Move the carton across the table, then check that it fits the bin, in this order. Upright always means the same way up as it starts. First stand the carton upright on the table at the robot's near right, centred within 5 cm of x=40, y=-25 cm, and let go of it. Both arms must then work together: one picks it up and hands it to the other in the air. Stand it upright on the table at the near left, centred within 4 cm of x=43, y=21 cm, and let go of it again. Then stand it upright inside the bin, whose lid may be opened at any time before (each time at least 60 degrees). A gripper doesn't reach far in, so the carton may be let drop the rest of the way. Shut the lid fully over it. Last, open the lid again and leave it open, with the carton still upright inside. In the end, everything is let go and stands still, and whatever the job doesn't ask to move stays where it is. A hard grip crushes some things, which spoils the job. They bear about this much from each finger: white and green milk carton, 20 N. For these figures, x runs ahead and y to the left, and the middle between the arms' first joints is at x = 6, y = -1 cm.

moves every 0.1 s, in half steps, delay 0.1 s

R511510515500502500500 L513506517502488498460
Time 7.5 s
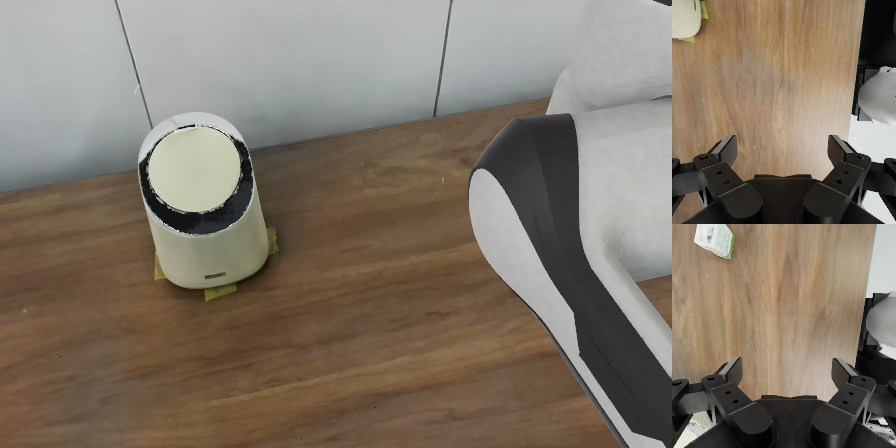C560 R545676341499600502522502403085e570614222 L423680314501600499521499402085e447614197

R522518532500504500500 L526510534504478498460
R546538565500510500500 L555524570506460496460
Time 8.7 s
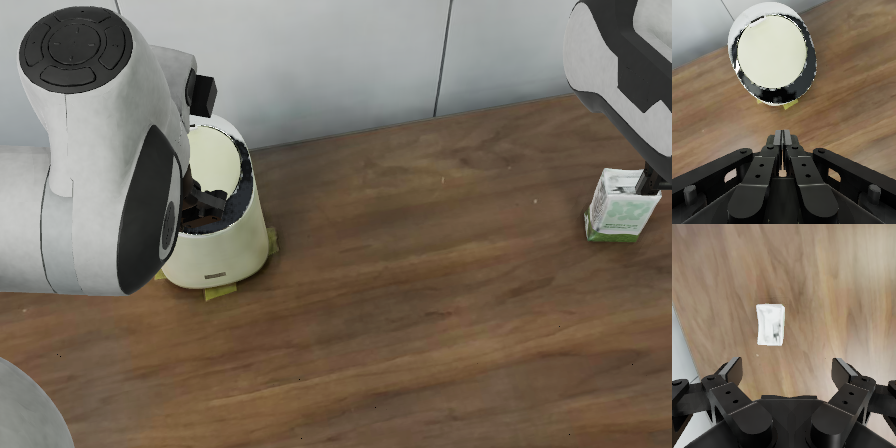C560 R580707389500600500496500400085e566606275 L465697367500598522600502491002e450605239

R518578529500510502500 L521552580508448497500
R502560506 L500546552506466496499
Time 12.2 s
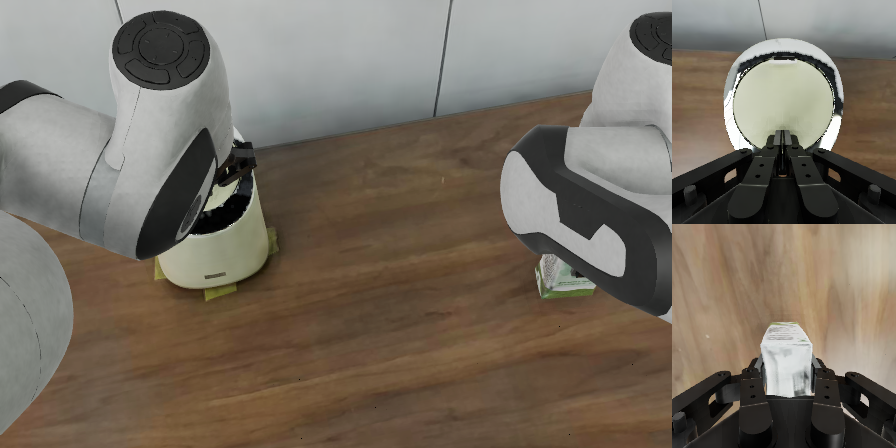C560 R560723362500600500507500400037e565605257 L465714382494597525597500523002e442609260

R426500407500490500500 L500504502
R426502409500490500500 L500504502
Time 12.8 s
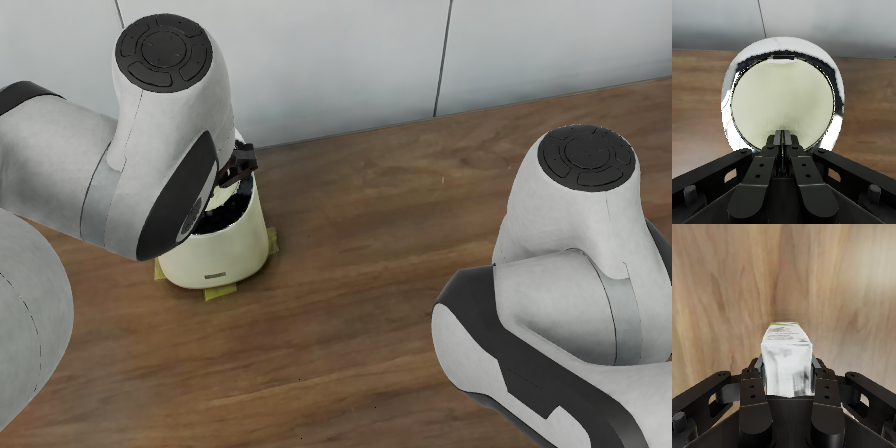C560 R544729342500600500518500402037e567606242 L465714382494597525597500523002e442609261

R500530504 L500508504
R500518502 L500508504
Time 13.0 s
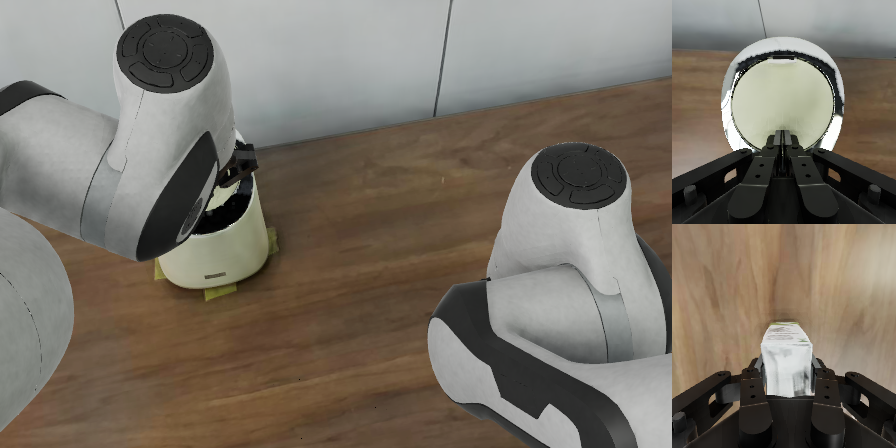C560 R544733342500600499520499402037e566606245 L465714382494597525597500523002e442609261

L500508504
L500508504
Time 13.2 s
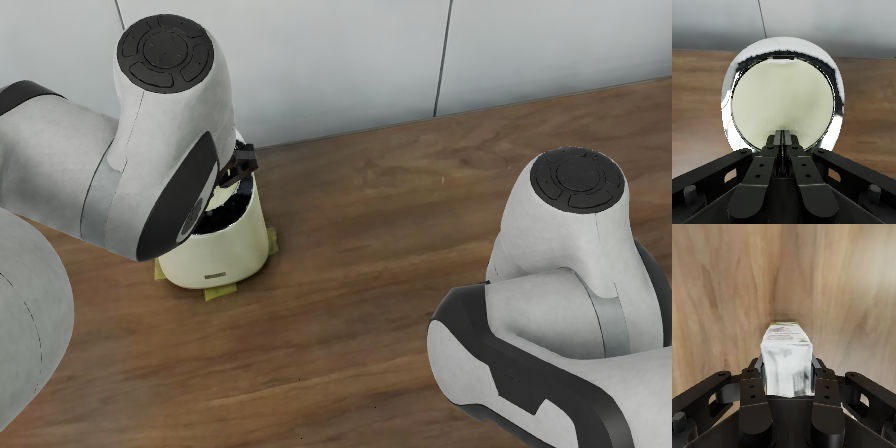C560 R544733342500600500520500402037e566606246 L465714382494597525597500523002e442609261

L500508504
L500508504
L500508504
L500508504
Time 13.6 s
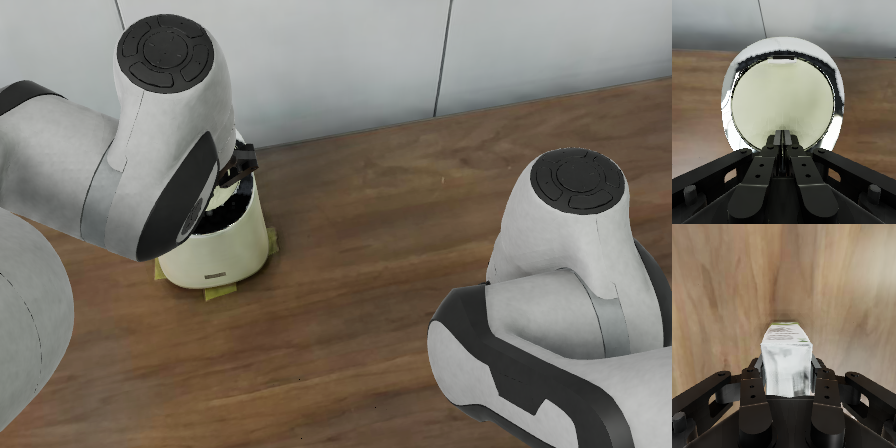C560 R544733342500600500520500402037e566606246 L465714382494597525597500523002e442609261

L500508504
L500508504
R500500500500500500540 L503488490500500500540
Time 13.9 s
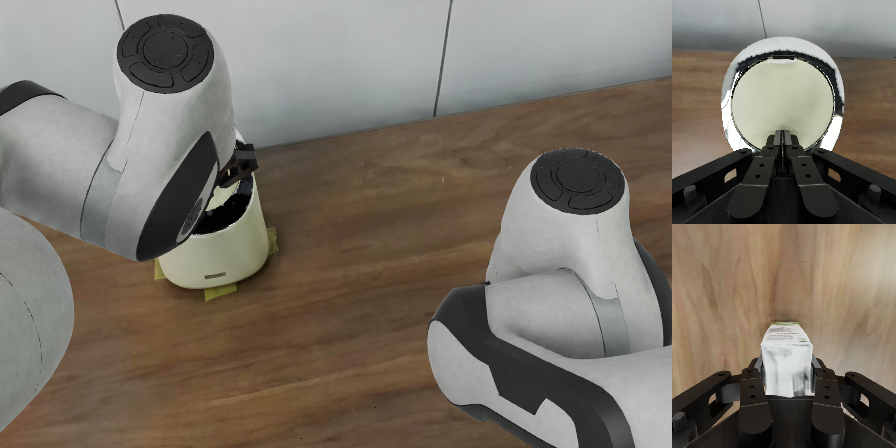C560 R544733342500600500520500402037e566606246 L465714382494597525597500523002e442609261

R500500500500500500540 L506466476500500500540
R502502500499500508540 L514456443500500500540
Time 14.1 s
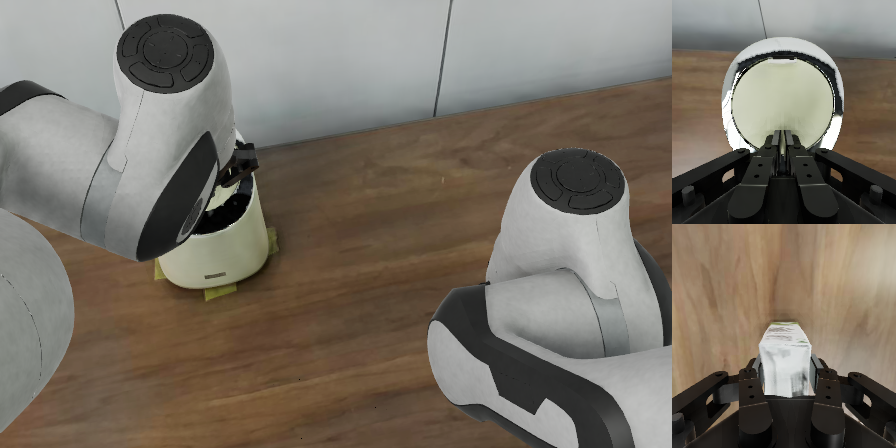C560 R544733342500600500520500402049e566606246 L465712381494596525597500523013e443608258

R502506500497500518536 L520462415500500500540
R506512500494500536528 L517482429500500498540
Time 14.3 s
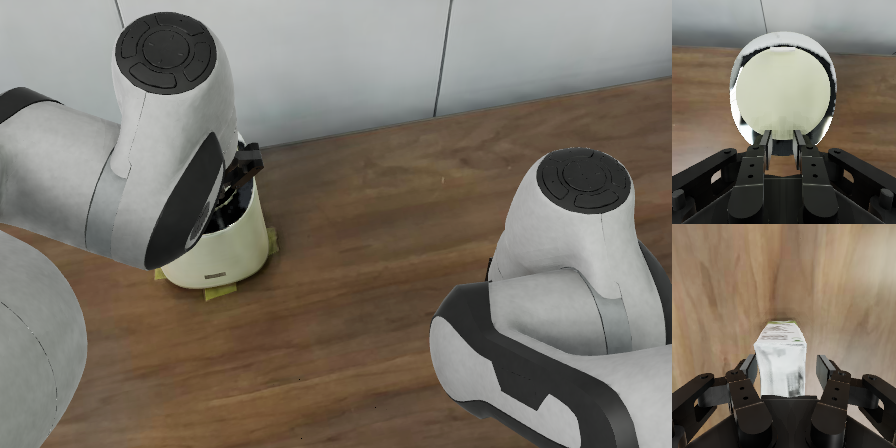C560 R544734342494600499520500402065e567606247 L467707373493596525597501523030e447606249

R504514502491500547519 L509490457500500498540
R506514504490500555511 L503496490498500498540
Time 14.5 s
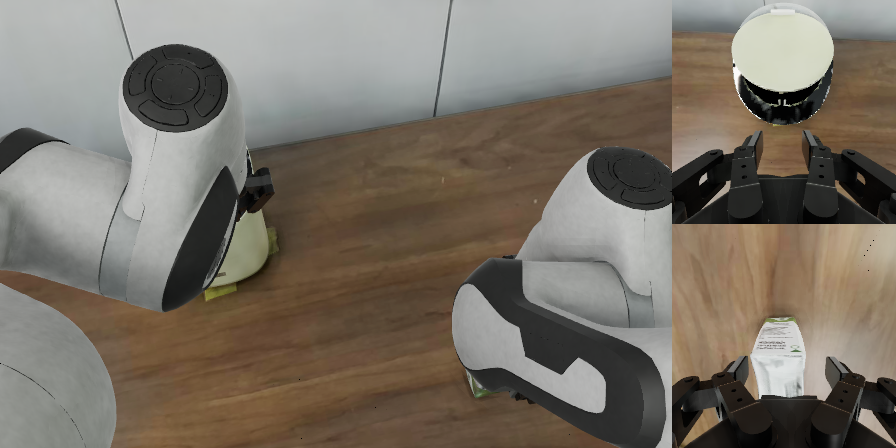C560 R545735342477597496519500402082e570605250 L468706368493596526597500524046e450606243

R504512504488500553500 L500500496498500500539
R502512504490500553500 L502498498500502500530
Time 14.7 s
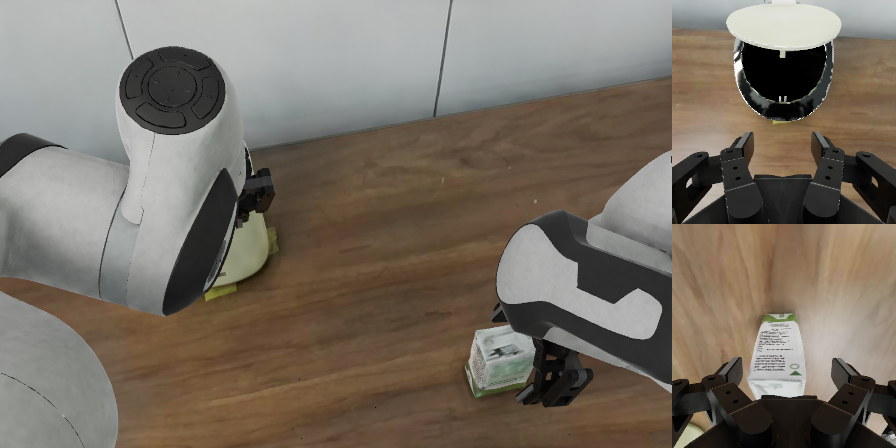C560 R546737342459591492519500402085e573605255 L468706368493597525597500524063e450605243

R504514504490498553500 L502498498500502500522
R506512504493498550500 L500500498500500500513
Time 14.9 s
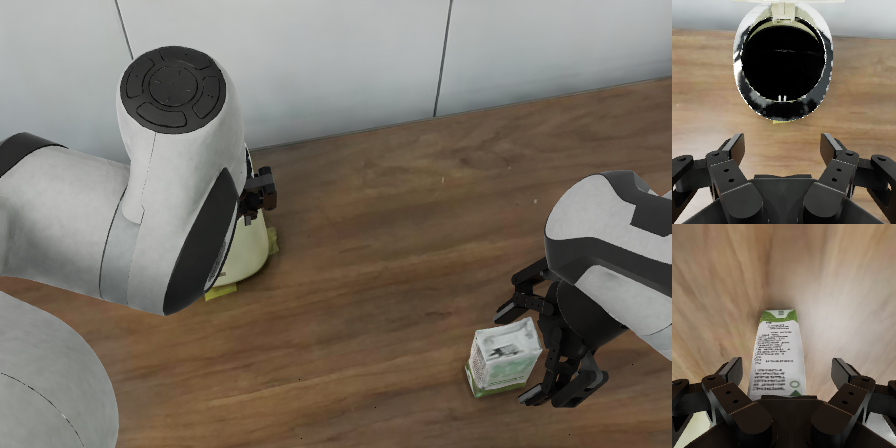C560 R546738342442581489519500402085e573605264 L468706368493597525597501523080e450605243

R506510506491498543500 L500500498500500498505
R500504504494500530500
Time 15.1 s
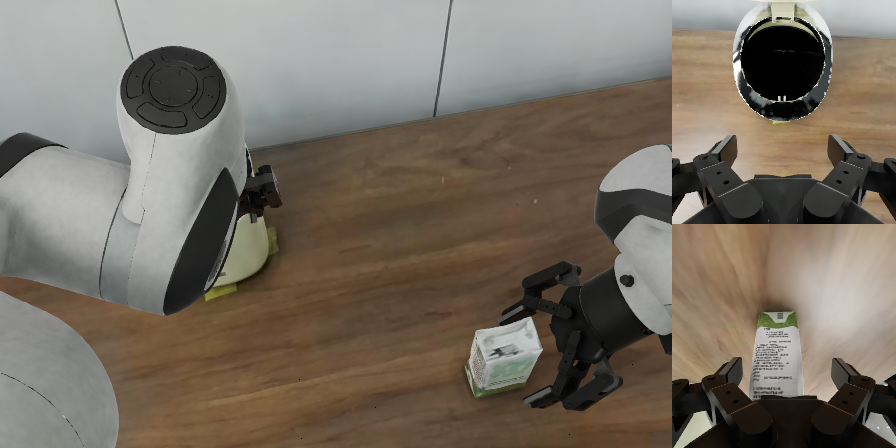C560 R547739342430570486519500402085e570606273 L468706368494597525597500523085e450605243

R498504504497500518500
R496498500500500506500
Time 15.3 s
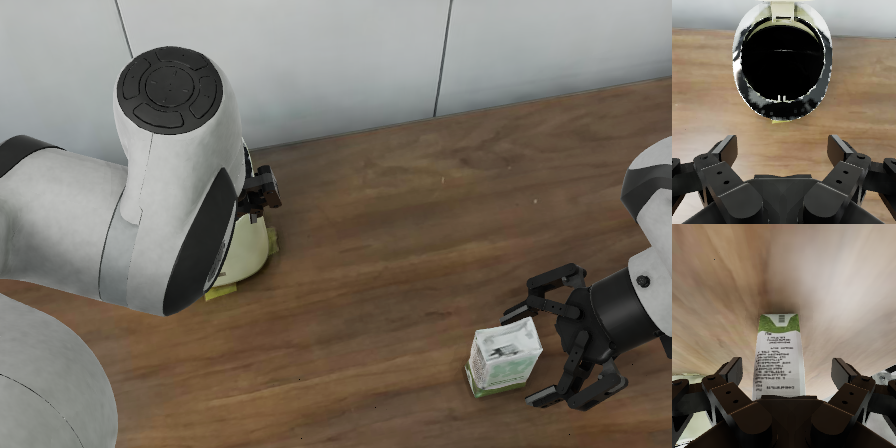C560 R547740343426565485519500402085e569607278 L468706367494597525597500523084e450605243

R498496500
hold
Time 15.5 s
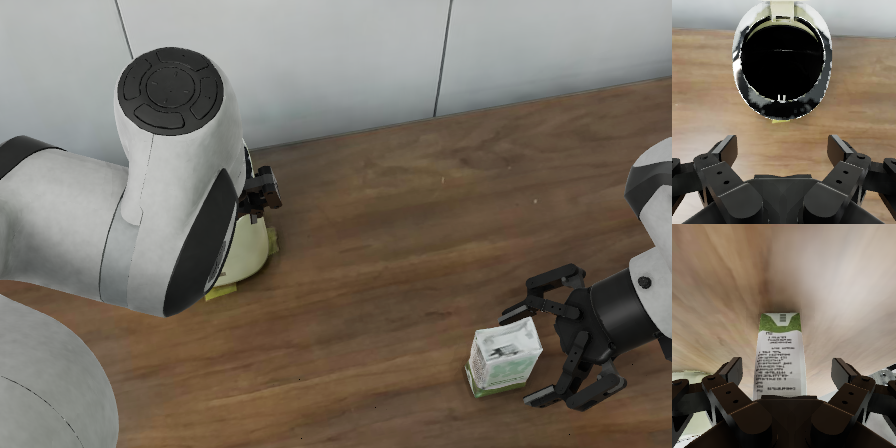C560 R547740343425565485519500402085e568607279 L468706367494597525597500523084e450605242

hold
hold
